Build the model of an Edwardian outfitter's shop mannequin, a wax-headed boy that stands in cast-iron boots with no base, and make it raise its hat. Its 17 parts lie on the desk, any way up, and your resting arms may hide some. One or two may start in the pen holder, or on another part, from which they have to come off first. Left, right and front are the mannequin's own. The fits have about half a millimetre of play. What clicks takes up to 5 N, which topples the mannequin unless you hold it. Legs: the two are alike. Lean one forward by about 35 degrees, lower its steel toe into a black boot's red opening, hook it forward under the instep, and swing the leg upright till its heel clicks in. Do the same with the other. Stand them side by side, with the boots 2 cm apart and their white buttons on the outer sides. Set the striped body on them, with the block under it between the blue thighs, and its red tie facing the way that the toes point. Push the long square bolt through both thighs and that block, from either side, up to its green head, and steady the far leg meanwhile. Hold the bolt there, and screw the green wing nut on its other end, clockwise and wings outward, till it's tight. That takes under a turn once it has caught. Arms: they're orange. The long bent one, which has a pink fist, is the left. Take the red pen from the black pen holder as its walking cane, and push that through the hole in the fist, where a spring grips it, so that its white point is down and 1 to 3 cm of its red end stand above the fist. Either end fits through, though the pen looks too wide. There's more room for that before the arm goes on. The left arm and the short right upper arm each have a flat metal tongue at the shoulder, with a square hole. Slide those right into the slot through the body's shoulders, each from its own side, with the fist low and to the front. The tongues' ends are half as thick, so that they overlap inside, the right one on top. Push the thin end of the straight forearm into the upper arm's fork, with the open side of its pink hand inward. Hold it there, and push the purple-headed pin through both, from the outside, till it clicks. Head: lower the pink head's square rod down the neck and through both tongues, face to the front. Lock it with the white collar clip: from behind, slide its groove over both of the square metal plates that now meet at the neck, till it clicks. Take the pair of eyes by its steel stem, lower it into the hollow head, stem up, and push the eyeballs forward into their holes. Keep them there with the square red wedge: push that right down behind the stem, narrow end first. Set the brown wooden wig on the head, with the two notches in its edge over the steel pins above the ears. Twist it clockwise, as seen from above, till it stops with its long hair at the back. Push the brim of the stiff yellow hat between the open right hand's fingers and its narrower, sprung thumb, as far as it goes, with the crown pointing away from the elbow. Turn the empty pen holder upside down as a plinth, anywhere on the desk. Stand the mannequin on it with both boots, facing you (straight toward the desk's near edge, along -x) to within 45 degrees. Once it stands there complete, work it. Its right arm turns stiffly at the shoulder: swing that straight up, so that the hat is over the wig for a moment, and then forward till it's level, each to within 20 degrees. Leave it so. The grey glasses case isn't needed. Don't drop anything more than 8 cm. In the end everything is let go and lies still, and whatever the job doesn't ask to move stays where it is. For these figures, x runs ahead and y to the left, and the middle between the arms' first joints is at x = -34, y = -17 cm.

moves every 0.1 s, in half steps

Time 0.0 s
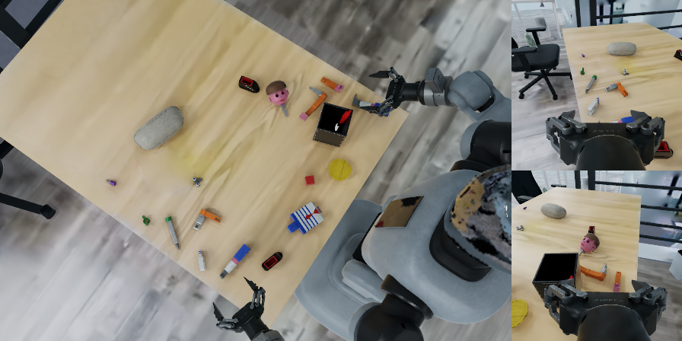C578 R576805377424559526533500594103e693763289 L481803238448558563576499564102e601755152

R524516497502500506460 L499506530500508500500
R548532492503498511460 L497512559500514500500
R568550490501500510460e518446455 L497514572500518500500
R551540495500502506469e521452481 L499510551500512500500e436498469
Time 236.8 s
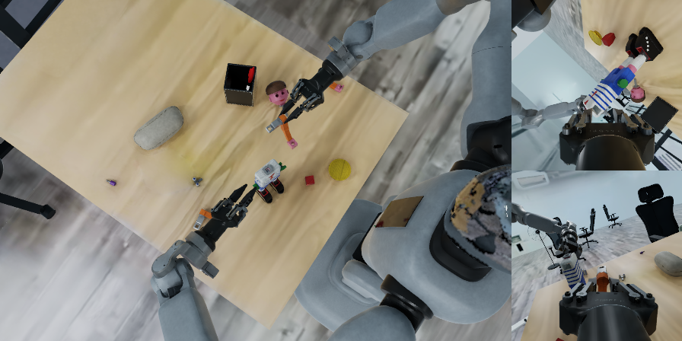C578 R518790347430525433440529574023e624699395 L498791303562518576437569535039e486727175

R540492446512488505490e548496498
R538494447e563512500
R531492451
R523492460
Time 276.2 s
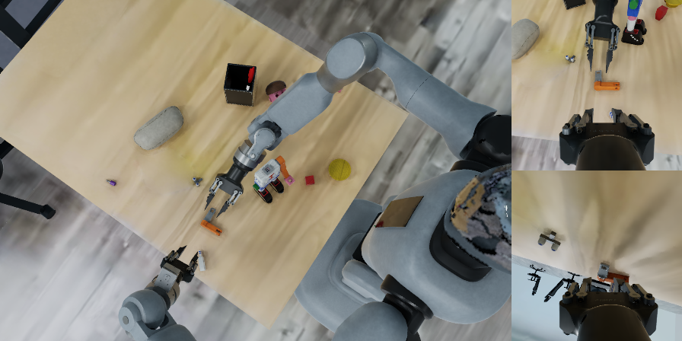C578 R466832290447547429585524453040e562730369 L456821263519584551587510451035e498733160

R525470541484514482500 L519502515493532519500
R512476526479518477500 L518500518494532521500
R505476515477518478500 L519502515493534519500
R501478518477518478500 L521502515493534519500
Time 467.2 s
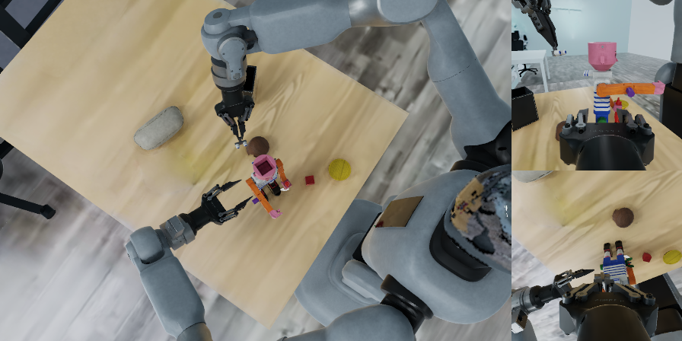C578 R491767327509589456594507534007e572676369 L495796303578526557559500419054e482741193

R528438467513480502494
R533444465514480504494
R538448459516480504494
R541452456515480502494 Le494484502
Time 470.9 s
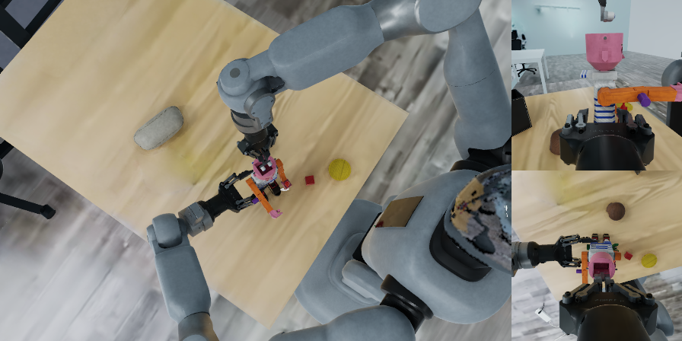C578 R506759311514597479582500557007e577658357 L506800311578527556558501419054e479736198

L512506505
L514506506
L514506504
L511506501
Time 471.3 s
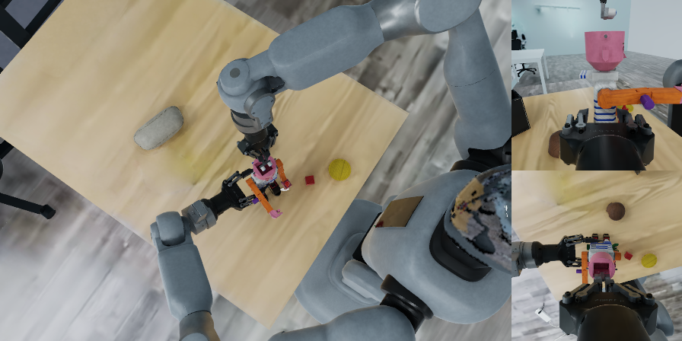C578 R506759311514597479582500557007e577658357 L508801313578527556558501419054e479736198

L506504500
L504504499e497492503
hold
hold
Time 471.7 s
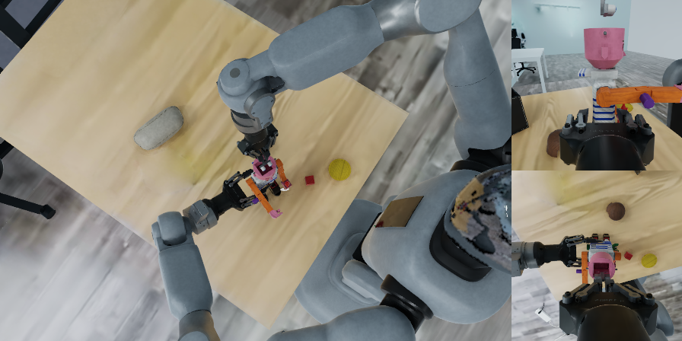C578 R506759311514597479582500557007e577658357 L509802313578528556558500419054e478736199

hold
hold
L500498500499500498460
L500498500499500498460
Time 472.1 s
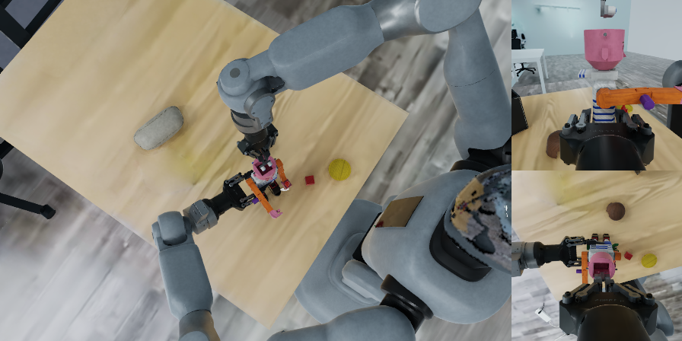C578 R506759311514597479582500557007e577658357 L509801313578527556558500419040e478736199

L500502500500500500460
L498502499500500500464
L498502499500500500464
L498502501500498500464
hold
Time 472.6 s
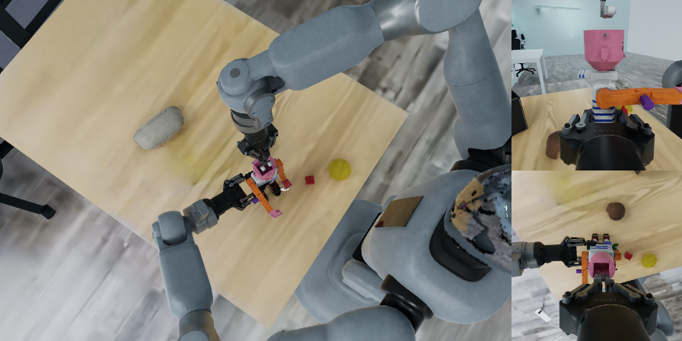C578 R506759311514597479582500557007e577658357 L509801313578527556558500419037e478736199

hold
hold
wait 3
R500508500
R500516500499500498494
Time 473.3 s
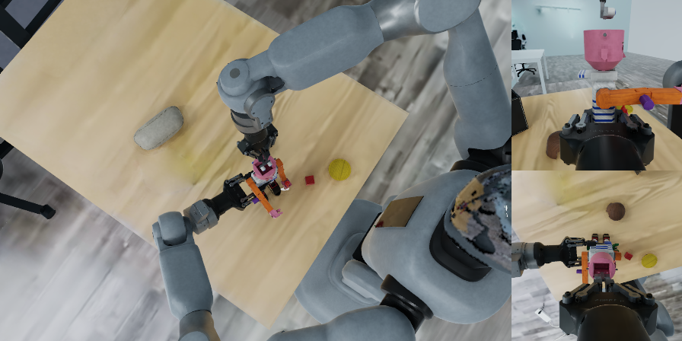C578 R506760311515597479582500557007e576659358 L509801313578527556558500419037e478736199

R500522500499500496494
R498522501
R496518501
R498518501
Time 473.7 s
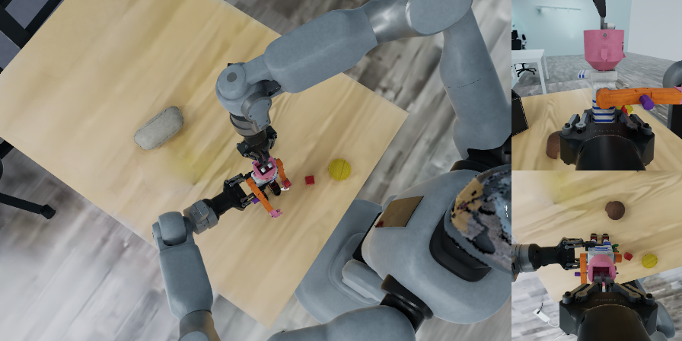C578 R506764311516596479582499557007e574661358 L509801313578527556559500419037e478736199

R500518500e493518511
R500520500e491520513
R501510496
R499508496
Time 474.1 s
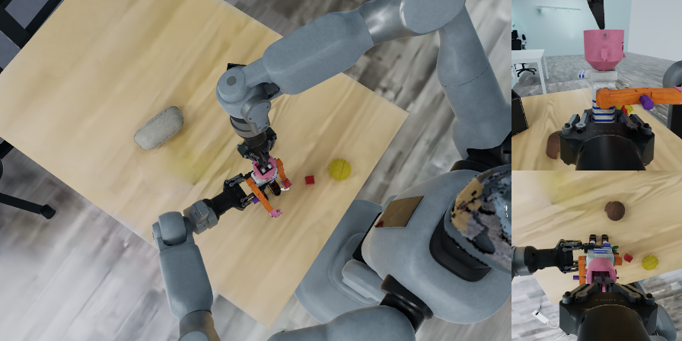C578 R506767311516596479582499557007e573663359 L509801313578527556559500419037e478736199

R498508499
R499510498
R499512498
R500514500
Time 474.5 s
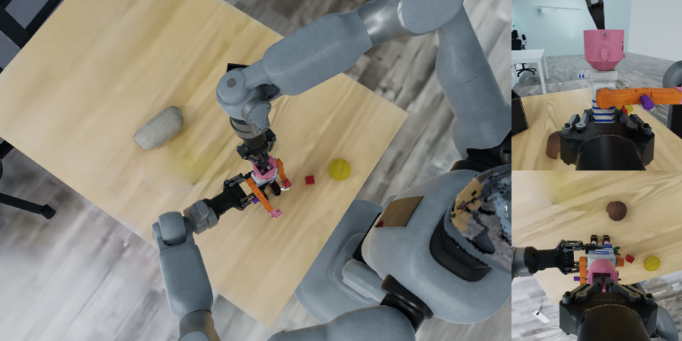C578 R506769311516596478582499557007e573664360 L509801313578527556559500419037e478736199

R502514499e495516512
R502508499e497514511
R501500496
R499496498
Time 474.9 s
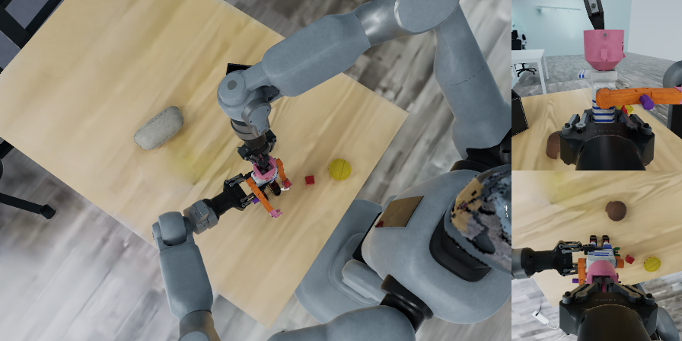C578 R506771311516596479582499557007e572666361 L509801313578527556559500419037e478736199

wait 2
R503498495
R505498490
R505498488
R503496491
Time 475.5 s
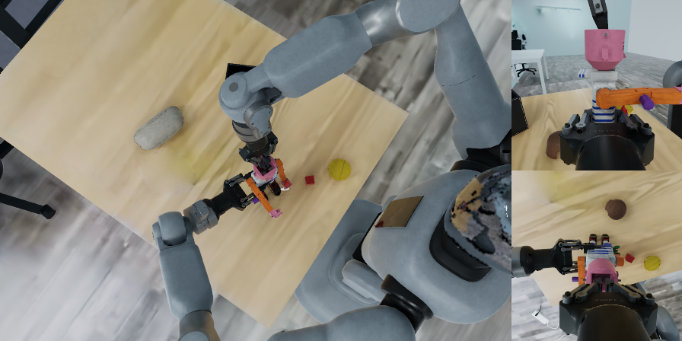C578 R507771310516596479582499557007e573665361 L509801313578527556559500419037e478736199

R502498493
R501498496e497508505
R501498496
R501500496
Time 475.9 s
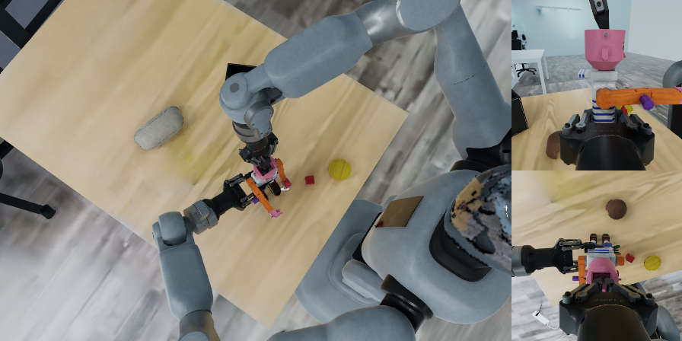C578 R507771310516596479582499557007e573666362 L509801313578527556559500419037e478736199

hold
hold
R504500493
R507500489
R509500487
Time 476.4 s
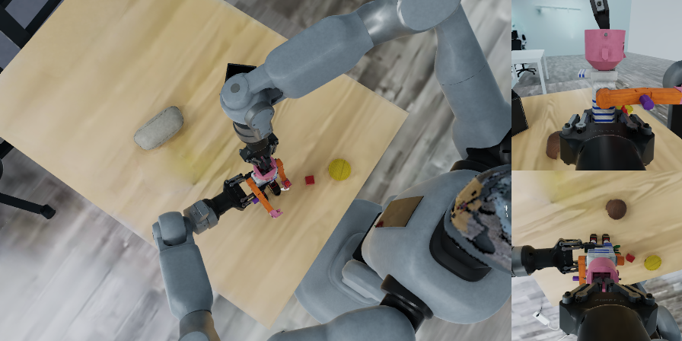C578 R507770310515597479582499557007e573666362 L509801313578527556558500419037e478736199

R507500489
R506502492
R503502497
R503502497
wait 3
R501500498499500498515
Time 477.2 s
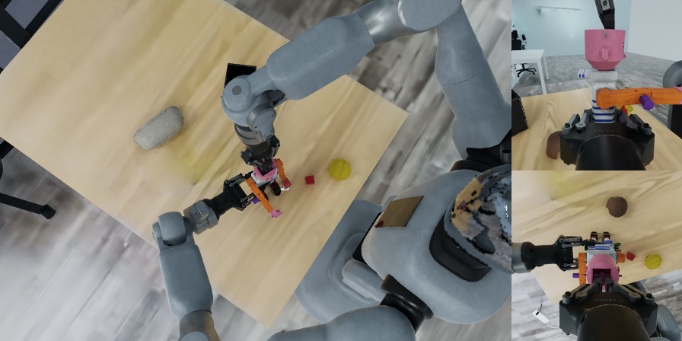C578 R508770308516596478582499557007e573665362 L509801313578527556558500419037e478736199

R499500498499500498515
R498500501500500500512
R497498503
R497498503
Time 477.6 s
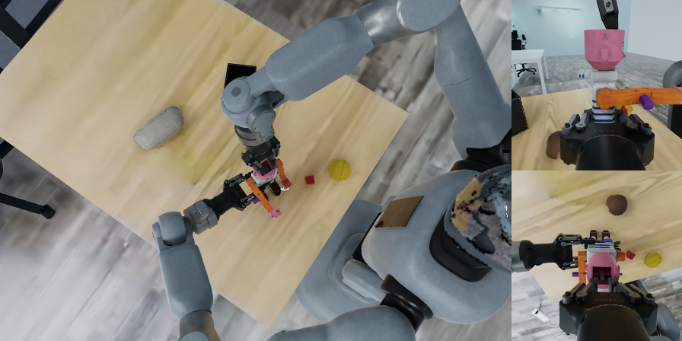C578 R508771308517596478582499557020e573665362 L509801313578527556559500419037e478736199

R497498503
R497498503
R495480506
R493462511
R513442517500508500500
R537434520500514500500
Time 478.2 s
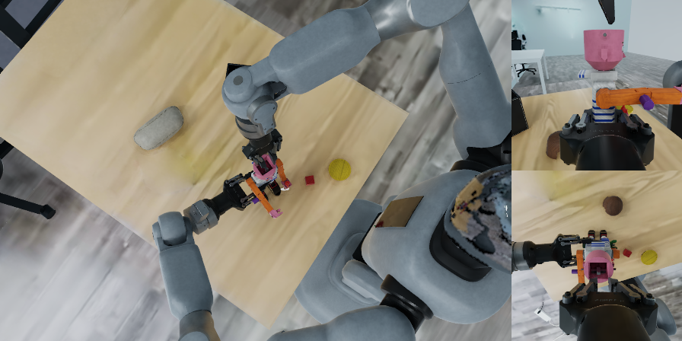C578 R510763310516596478584498554020e577663362 L509801313578527556559500419037e478736199

R555472517502516499500
R561518509504518499500
R571542506503518497500e547478509
R548526506504510499500e532482503
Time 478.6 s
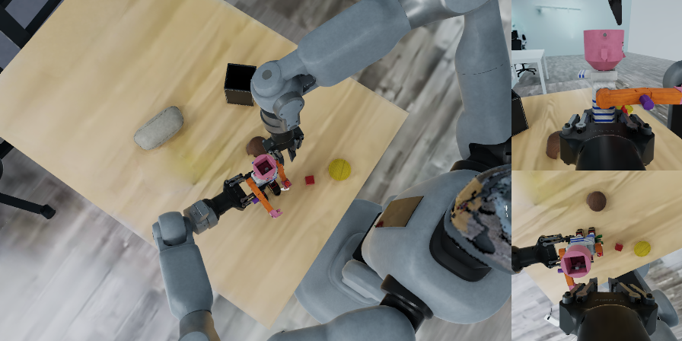C578 R521765312514596477590497544020e587658366 L509801313578527556559500419037e478736199

R537534506506510498500
R532552503506514500500
R543566506506514500500
R532546503504508499500
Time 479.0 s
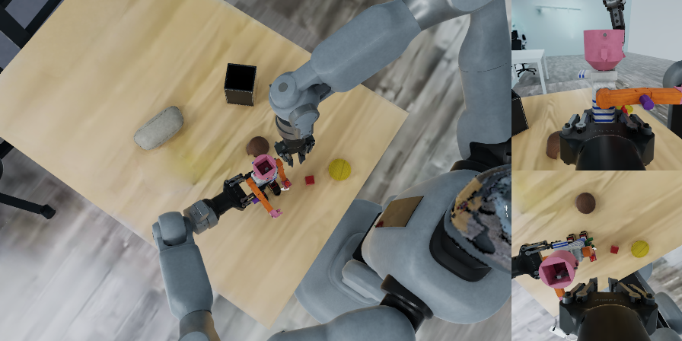C578 R527774313511597480594497535020e590658367 L509801313578527556559500419037e478736199

R528548504506508498500
R522560504507512502500
R536572502508512500500
R530550501506508498500
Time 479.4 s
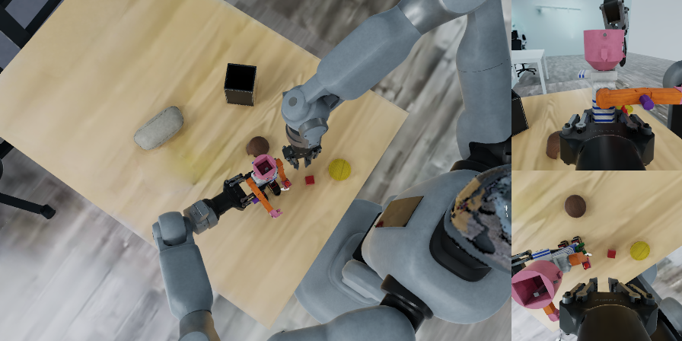C578 R531786313508598484596497527020e588660368 L509801313578527556559500419037e478736199

R528548502508506500500
R522560504511510503500
R534574500511508501500e469532509
R525550501506504500500e479532515
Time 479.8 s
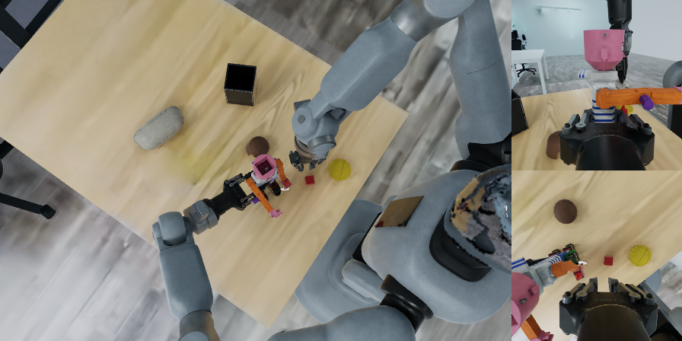C578 R535797314505599490598497521020e583663368 L509801313578527556559500419037e478736199

R527550498506504500500
R521560502511506503500
R534568500513504500500
R525548499509502502500
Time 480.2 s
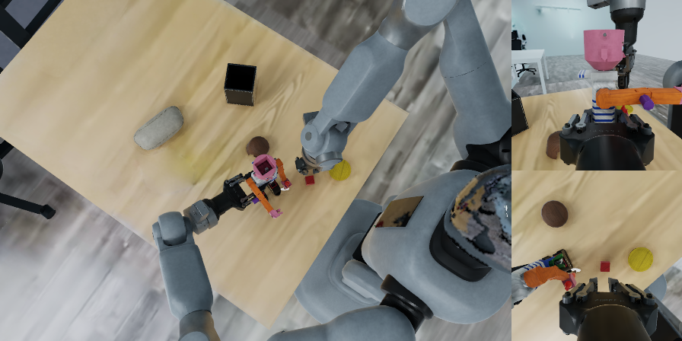C578 R539808315502600497599499517020e578669368 L509801313578527556559500419037e478736199

R516542499e477534507
R509540502502502499500e477536507
R508538500
R502530501502500499500
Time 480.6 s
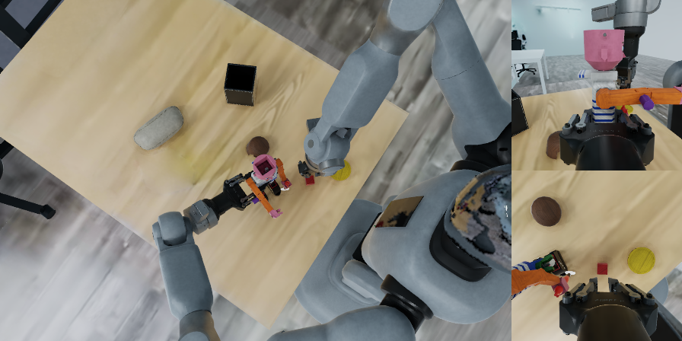C578 R540816315501600499599499516020e574675369 L509801313578527556559500419037e478736199

R502526501
R503520503502500501500
R501516504
R502516501
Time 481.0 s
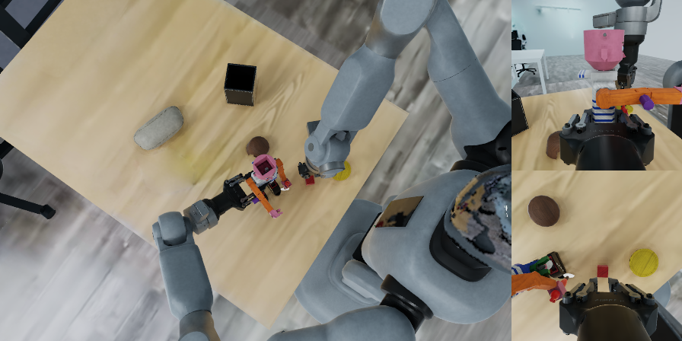C578 R541819315500600499599500516020e571677369 L509801313578527556559500419037e478736199

R502516501502500499500
R502514501
R501512502
R501508502
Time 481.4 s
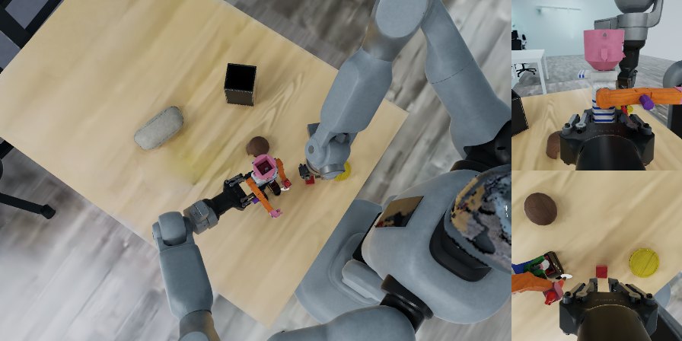C578 R541822315501600500599499517020e570679369 L509801313578527556559500419037e478736199

R499504502
hold
hold
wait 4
R500516500502502499523
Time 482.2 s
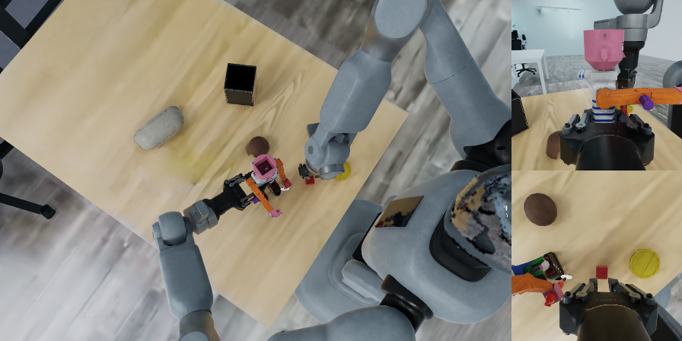C578 R541823315500600501599499516023e569680369 L509801313578527556559500419037e478736199

R500530500502502499523
R502534499499500498516
R501526502
R500514500
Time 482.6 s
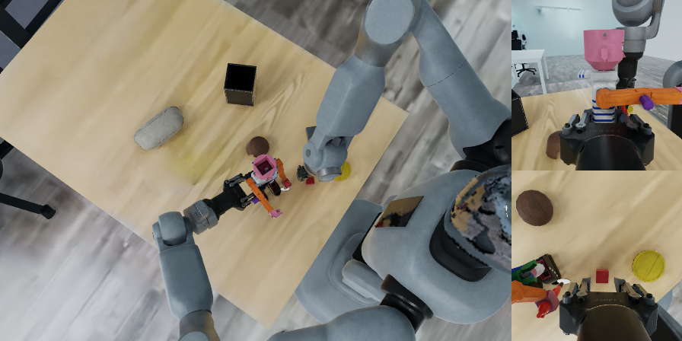C578 R541828315501600501599499516042e566684369 L509801313578527556559500419037e478736199

R499512498
R500514500
R500514500e500520508
R502512499e501520510
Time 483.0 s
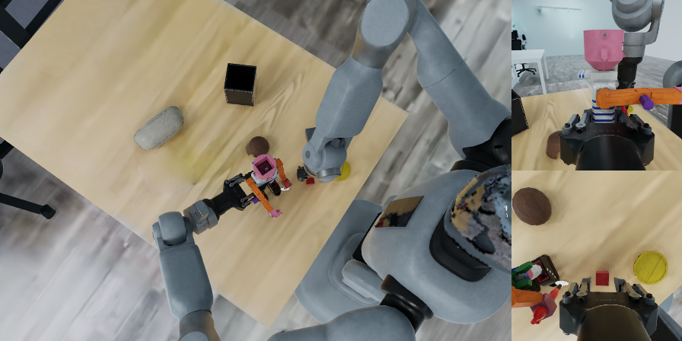C578 R541831316501600501599498516042e566687369 L509801313578527556559500419037e478736199

R501512498
R499512498
R498508499
hold
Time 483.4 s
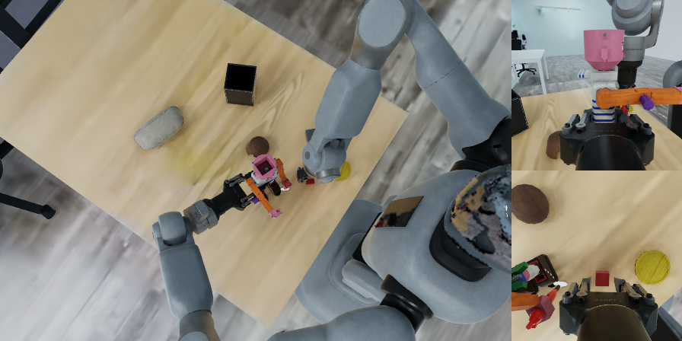C578 R541833315501600501599499516042e565689370 L509801313578527556559500419037e478736199

hold
hold
hold
R500500500500500500460
R500500500500500500460
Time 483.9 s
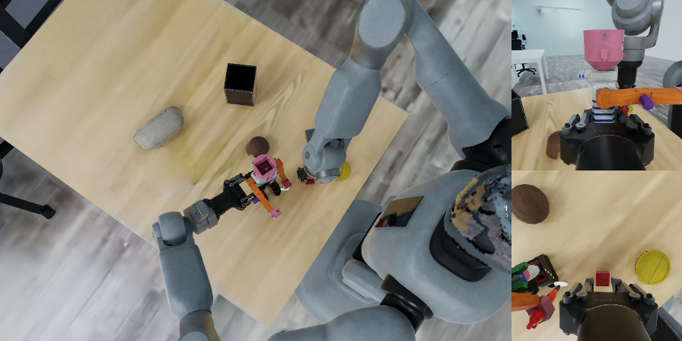C578 R541833315501600501599499516028e565689370 L509801313578527556559500419037e478736199

R500500500500500500469
R500500500500500500476
R500500500500500500476
R500500500500500500476
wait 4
R500484500
R500466500
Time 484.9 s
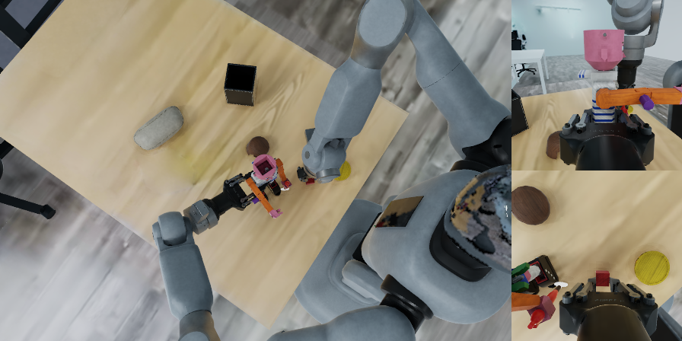C578 R541831316501600501599498516025e566687370 L509801313578527556559500419037e478736199

R499432498
R499406496
R494390495499494502490
R493386496499488502490
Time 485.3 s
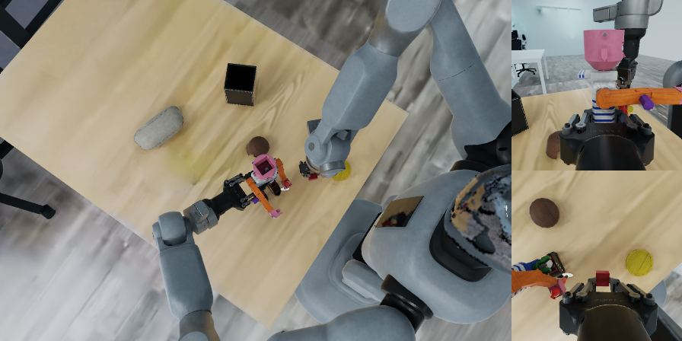C578 R541813315502600501598498518025e575673369 L509801313578527556559500419037e478736199

R491386497501484502490
R489386497501484504490e566416476
R491386497501484504490
R491386497501484502490
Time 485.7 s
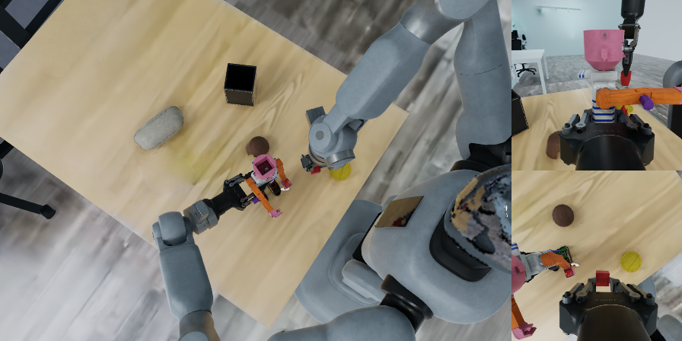C578 R541790315502600502595498530025e588658365 L509801313578527556559500419037e478736199

R486386496501484502490
R480384498501484504490
R474386497499484504490
R467388495499484504490
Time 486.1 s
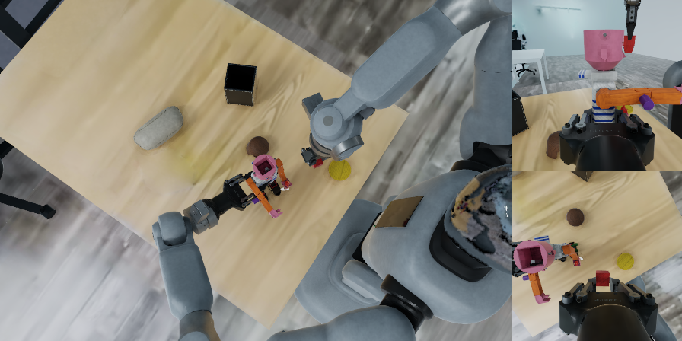C578 R538768314502600502591497541025e599649362 L509801313578527556559500419037e478736199

R446398495501486504490
R433406491501486504490
R424440490501486502490
R419470489499488502490
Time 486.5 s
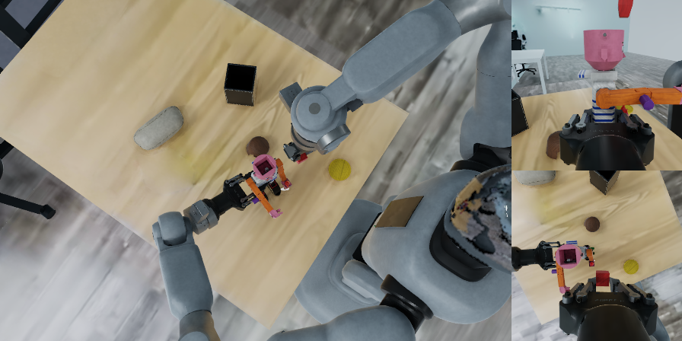C578 R525753313500600503586498550025e597647358 L509801313578527556559500419037e478736199

R424488491500490500490e447500470
R433494491500492500490e450502471
R442498495500492500490
R453502497500494500490
